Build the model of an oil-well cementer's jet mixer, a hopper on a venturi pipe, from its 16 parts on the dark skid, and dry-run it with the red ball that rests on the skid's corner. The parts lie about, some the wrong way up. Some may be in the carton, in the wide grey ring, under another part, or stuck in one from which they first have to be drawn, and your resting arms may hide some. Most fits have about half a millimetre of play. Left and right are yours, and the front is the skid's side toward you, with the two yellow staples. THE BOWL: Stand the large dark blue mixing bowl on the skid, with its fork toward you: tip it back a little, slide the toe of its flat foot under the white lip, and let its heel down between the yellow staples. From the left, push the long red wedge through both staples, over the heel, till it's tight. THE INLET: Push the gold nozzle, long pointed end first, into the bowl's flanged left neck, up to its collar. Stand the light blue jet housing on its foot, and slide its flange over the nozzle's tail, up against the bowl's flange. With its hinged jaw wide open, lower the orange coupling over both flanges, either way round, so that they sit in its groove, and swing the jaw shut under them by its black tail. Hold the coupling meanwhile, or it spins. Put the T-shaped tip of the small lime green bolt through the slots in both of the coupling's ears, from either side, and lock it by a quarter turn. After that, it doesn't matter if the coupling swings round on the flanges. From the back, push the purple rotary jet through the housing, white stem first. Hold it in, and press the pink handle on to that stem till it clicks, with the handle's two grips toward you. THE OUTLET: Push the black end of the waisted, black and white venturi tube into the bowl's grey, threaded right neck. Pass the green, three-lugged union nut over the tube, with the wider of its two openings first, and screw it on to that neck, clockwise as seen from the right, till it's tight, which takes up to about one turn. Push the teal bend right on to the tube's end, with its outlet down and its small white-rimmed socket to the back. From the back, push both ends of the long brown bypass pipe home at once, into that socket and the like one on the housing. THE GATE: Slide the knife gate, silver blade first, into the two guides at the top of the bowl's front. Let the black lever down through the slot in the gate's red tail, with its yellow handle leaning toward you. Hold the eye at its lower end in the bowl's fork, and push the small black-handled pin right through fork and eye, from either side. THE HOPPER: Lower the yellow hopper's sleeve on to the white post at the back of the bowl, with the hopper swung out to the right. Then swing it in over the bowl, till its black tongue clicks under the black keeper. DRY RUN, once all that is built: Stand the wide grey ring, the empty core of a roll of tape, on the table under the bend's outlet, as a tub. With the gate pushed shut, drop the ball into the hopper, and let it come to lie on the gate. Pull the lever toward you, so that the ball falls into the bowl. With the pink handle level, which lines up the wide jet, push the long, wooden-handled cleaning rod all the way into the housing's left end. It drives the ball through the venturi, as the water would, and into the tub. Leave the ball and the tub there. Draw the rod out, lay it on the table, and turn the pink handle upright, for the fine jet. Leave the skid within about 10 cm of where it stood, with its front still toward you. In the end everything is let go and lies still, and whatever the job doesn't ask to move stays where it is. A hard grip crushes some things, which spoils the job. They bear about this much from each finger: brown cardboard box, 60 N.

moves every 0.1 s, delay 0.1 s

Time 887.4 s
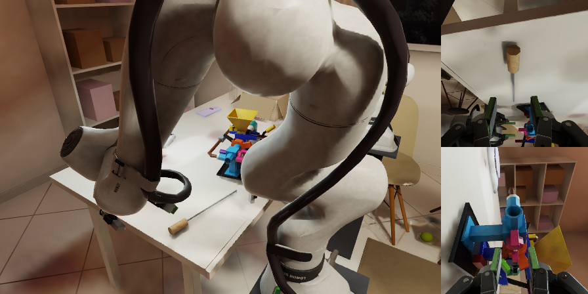C529 R520632469438498578501400498034e615570501 L462630407540582542426502568044e513498333

R488499508498498499500
R490499506498497499500
R491499505498497499500
R491499505498497499500
R491499506498496499500
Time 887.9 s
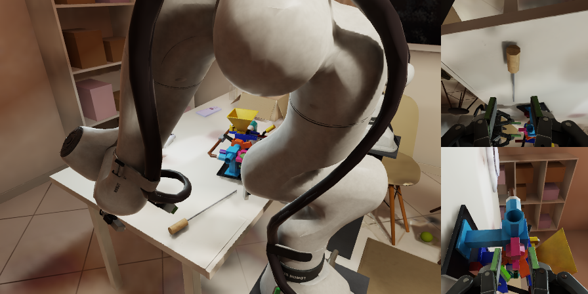C529 R517632473439498579501400499034e613570502 L462630407540582542426502568044e513498333

R491499506498496499500
R493498504498496499500
R495498502498496499500
R496498500498496499500
R497498499498496499500
